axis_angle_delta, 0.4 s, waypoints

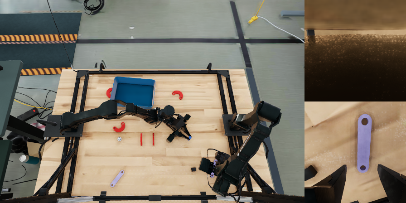R -248 -304 43, 1 0 -100, -40 -92 -1, 43. L -68 -191 43, -64 -76 -14, 77 -64 1, 13. Camera -289 18 1036, 40 -1 -92, -1 -100 1

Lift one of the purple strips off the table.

right position: 0.1 -0.2 -0.4; rotation: -0.89 0.26 -0.38 0.2; gripper: 4.2
left position: 0.0 -0.1 0.1; rotation: -0.67 -0.68 0.28 0.3; gripper: 0.0
